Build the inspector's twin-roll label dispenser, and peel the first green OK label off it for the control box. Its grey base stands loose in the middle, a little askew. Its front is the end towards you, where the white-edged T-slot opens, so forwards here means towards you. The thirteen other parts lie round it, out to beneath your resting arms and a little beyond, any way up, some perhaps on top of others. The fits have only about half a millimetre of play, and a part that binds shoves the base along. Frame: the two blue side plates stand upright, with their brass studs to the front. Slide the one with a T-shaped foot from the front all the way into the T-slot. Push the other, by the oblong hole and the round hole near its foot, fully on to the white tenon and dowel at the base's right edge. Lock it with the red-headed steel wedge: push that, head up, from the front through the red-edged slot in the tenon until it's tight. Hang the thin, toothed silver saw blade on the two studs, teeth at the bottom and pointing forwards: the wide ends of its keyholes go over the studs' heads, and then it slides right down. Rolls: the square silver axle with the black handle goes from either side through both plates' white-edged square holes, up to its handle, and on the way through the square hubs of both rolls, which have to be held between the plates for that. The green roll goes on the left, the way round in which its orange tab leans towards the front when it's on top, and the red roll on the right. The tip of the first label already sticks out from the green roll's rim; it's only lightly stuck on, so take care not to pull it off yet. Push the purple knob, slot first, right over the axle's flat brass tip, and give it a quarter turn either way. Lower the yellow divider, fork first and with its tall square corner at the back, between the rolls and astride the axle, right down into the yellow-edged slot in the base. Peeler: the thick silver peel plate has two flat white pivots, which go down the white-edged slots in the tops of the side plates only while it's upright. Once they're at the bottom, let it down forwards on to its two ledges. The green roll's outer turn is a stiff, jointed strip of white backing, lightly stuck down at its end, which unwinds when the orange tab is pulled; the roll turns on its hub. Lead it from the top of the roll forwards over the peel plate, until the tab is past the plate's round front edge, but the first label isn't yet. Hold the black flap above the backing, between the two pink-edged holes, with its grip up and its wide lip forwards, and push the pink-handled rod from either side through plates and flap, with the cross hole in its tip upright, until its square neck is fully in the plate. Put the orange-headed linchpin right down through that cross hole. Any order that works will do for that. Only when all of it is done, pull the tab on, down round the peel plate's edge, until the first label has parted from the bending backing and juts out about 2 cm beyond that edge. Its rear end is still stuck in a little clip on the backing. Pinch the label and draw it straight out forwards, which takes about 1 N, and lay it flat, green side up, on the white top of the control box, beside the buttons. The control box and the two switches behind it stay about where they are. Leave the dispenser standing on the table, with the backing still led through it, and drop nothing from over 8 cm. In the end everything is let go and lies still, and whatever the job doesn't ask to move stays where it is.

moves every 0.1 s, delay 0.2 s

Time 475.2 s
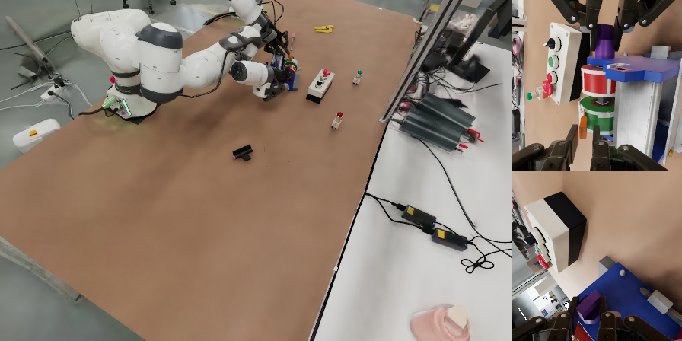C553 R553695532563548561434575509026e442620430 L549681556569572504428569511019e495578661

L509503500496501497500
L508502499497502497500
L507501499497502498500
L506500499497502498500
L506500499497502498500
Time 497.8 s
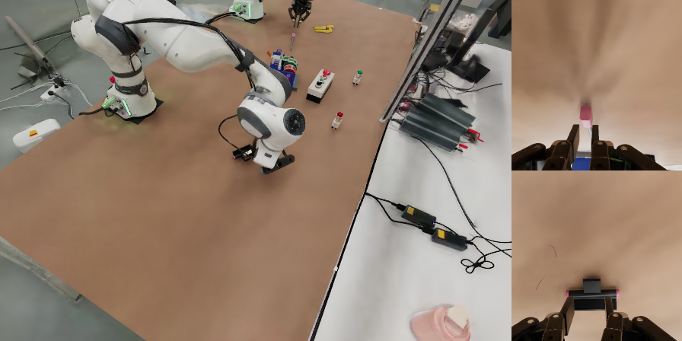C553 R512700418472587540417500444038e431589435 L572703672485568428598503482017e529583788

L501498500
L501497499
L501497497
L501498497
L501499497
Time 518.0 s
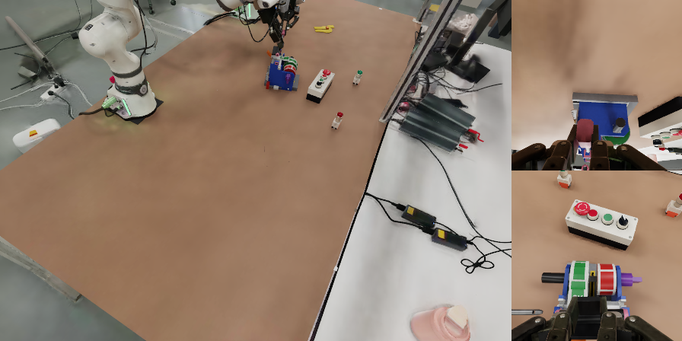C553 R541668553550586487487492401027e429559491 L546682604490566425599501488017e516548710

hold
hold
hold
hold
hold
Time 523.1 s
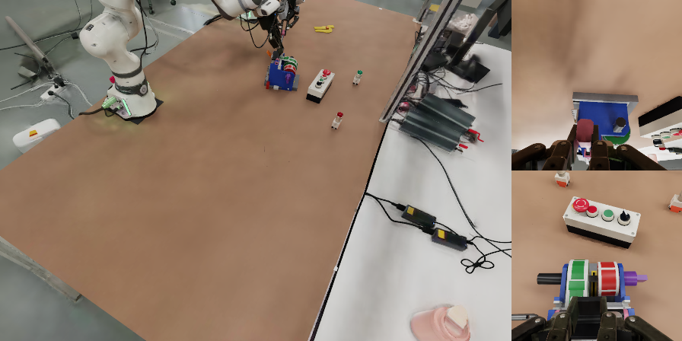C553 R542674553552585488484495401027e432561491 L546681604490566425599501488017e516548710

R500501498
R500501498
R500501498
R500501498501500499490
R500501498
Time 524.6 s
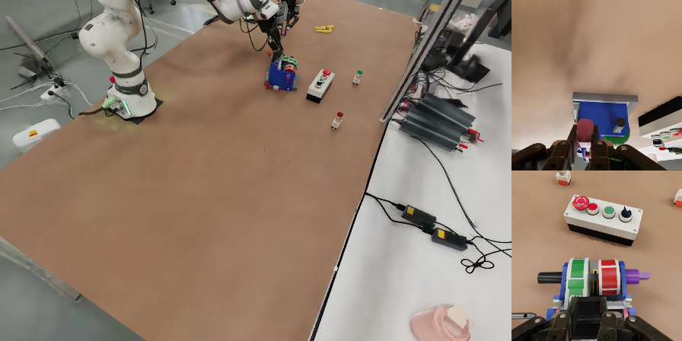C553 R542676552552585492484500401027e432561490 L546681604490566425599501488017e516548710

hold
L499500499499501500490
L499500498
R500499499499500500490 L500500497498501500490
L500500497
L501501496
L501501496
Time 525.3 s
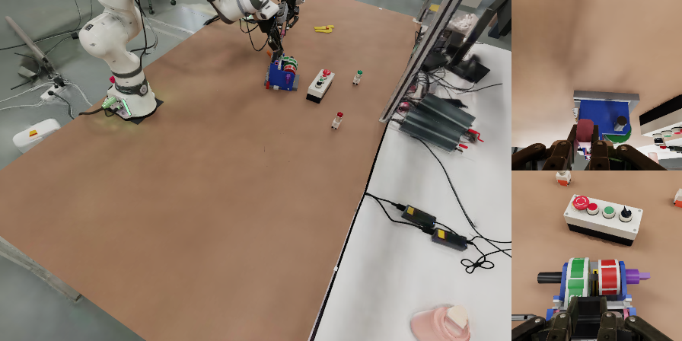C553 R542676552552585492484500401027e432561490 L546681603489564424599502488017e516548710

R500499499498500500490 L501502495
L501502494
L501502493
R500498500 L502502492
R500498500 L502502491
R500498501 L503502491
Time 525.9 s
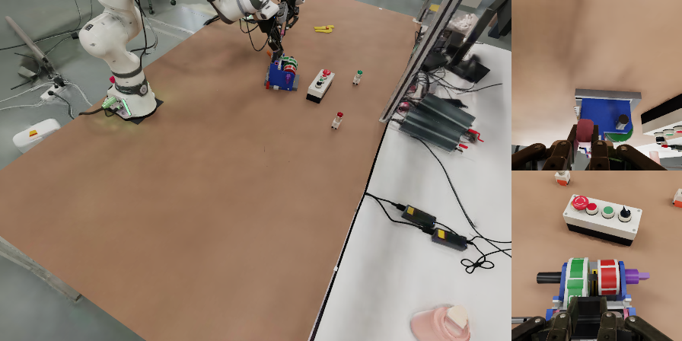C553 R542676551552585491484499401027e432561490 L545681603488564424599502487017e516548710

R501498501 L503502490
R501498501 L503503491
R501498501 L503503492
R501498501 L503504492
L504504492
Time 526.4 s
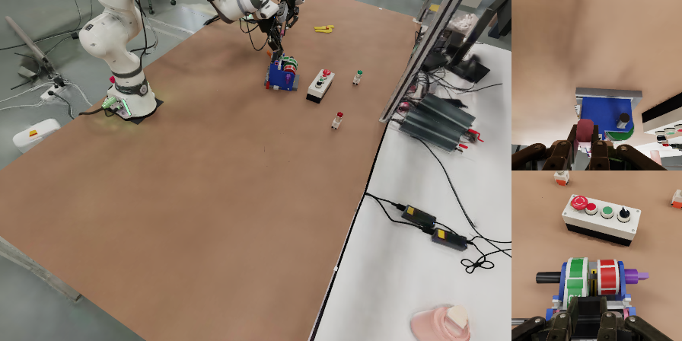C553 R542676552552585490484498401027e432561490 L545680602488564424599502487017e516548710

L503504493
L503506495
L502507496
L501506498
L501504499
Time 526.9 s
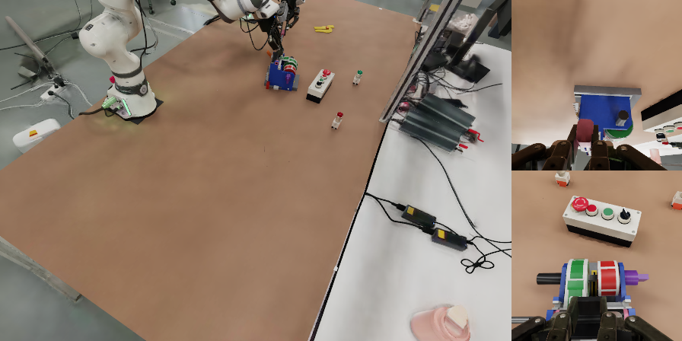C553 R542675552552585490484498401027e432561490 L546681600489564424599502487017e516548708

hold
hold
L501497501
L501497502
L500497502
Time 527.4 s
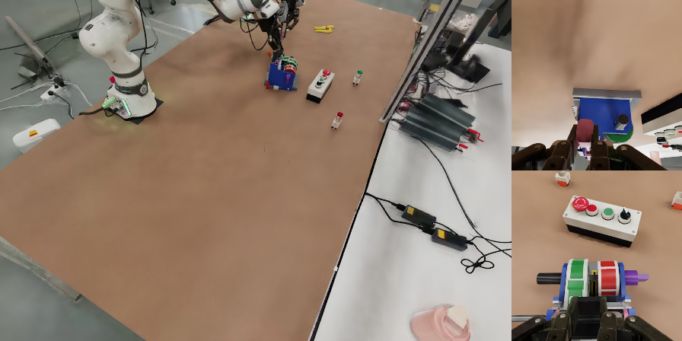C553 R542675552552585490484498401027e432561490 L546682600489564424599502487017e516549706

L500497502
L500497501
L500497501
L500497501
L500496501498500500490
L500496501
L500496501
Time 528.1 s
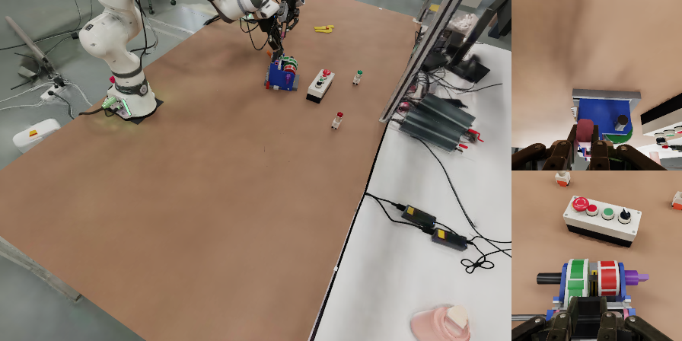C553 R542675552552585490484498401027e432561490 L546682600489565424599501487017e516549707

L499495501
L498495501
L498496501
L497497501498500501490
L497498502
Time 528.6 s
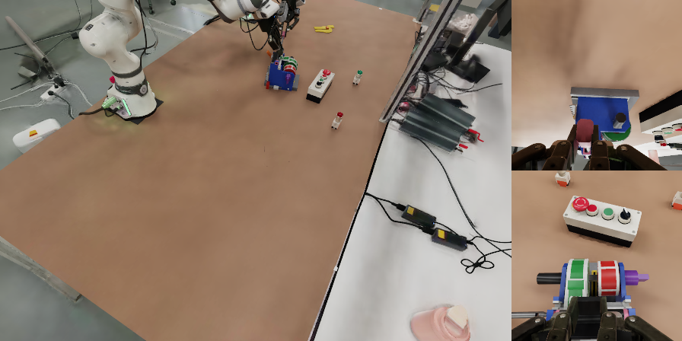C553 R542675552552585490484498401027e432561490 L546681600490564424599501488017e516549707

L497499502
L499500502
hold
hold
hold
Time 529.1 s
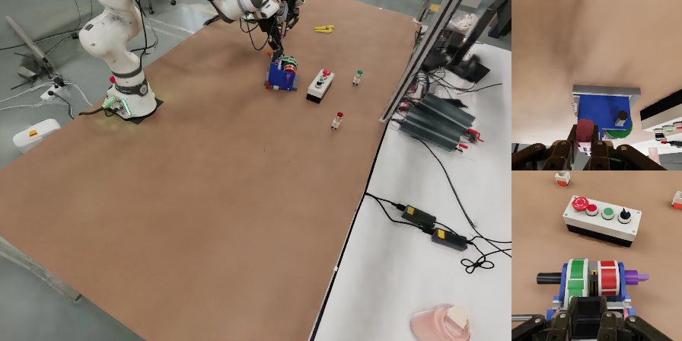C553 R542675552552585490484498401027e432561490 L546680600489563423599501487017e516549708

hold
L501501499
L500501499
L500502498
L500502498
L500502498
L500503498
L500503498
L500503498
L500503499
L500503499
L500503499
L500503499
L500503499
L501503499
L500503499
L500503499
L501502498
L501502498
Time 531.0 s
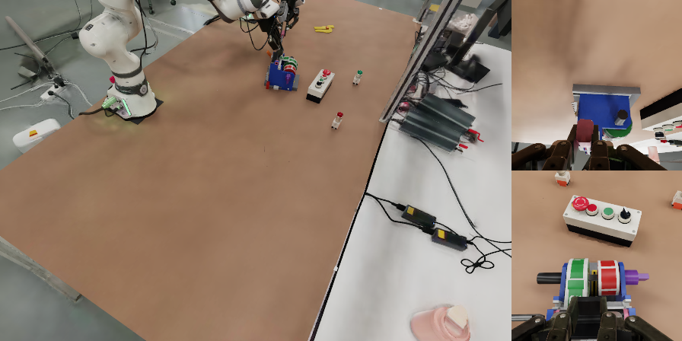C553 R542675552552585490484498401027e432561490 L545680600489562422599501488017e516549708

L501501498
L501500498
hold
hold
hold
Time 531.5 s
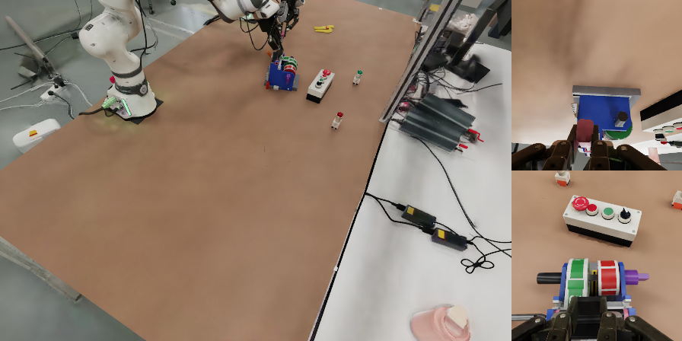C553 R542675552552585490484498401027e432561490 L546681600489563423599501488017e516549707

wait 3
L499501500
hold
L499501499
L500501499
L500501498
L500501497
L500501497
L500501497
L500501497
L500500497
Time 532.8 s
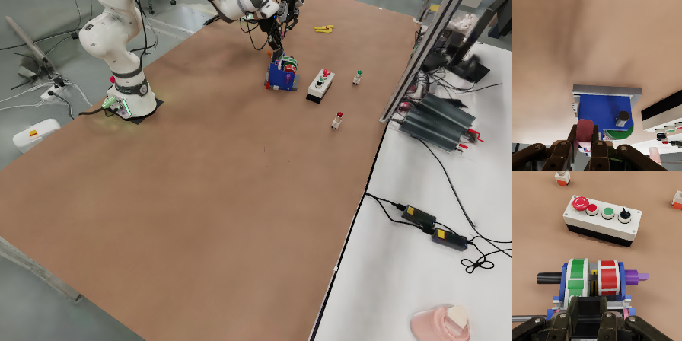C553 R542675552552585490484498401027e432561490 L545681599489563423599501487017e516549707

L500500497
L500500498
hold
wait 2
R499500499 L500500498
L500500497
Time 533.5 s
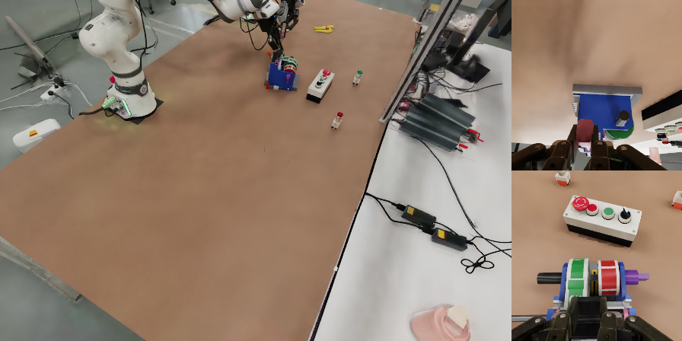C553 R542675552552585490484498401027e432561490 L545681598489562423599502487017e516549706

L500500497
L500500496
L500500496
L500500497
L500500497
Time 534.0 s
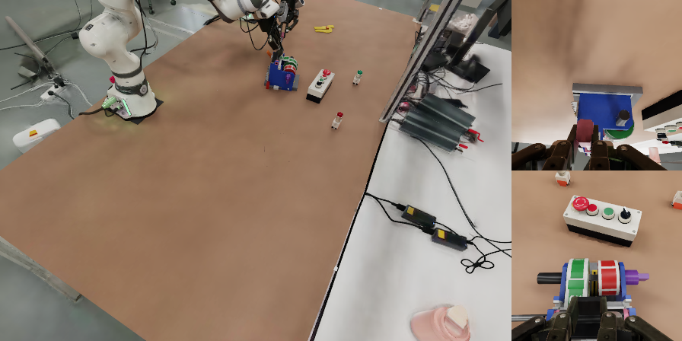C553 R542675552552585490484498401027e432561490 L545681597489562422599502487017e517549705

L500500498
L500500498
L500500497
R500501500 L500500497
L500501496
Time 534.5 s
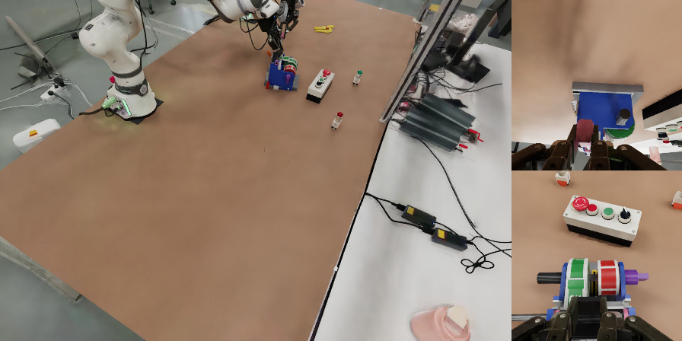C553 R542675552552585490484498401027e432561490 L545681596489562422599502487017e517549704

L500500496
L500500495
L500500495
L499501495
L499501495
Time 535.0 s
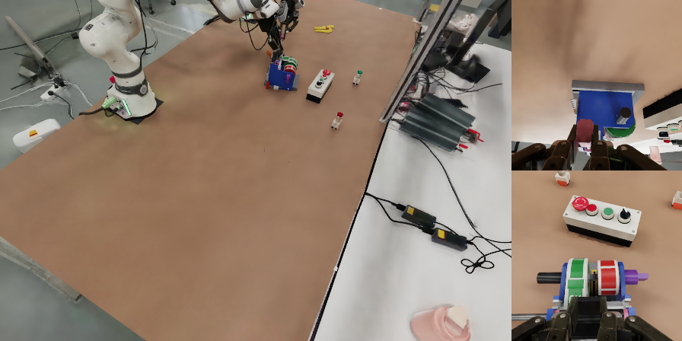C553 R542675552552585490484498401027e432561490 L544681594489562422599502487017e517550703

L499501494
L499501493
L499501492
L499501491
L499501491
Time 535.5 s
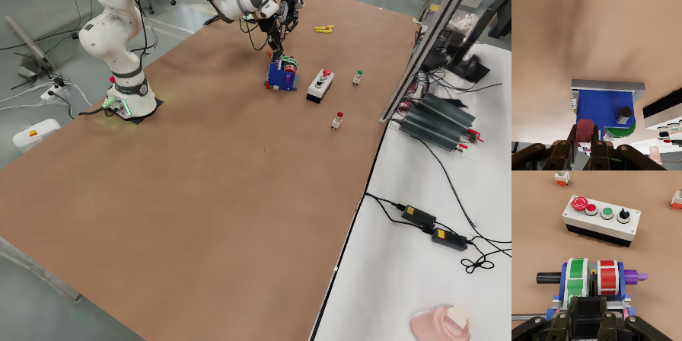C553 R542675551552585490484498401027e432561490 L544681594489562422599502488017e517550703

L499501491
L499500491
L499500491
L499500491
L499500491
L499500491
L499500491
L499500491
L499500491
L499499491
L499499491
L499499491
L499499491
L499499490500501497490
R500502501 L500498489499501493490
R500502501 L499498489500501497490
R500502501 L499498488501501503490
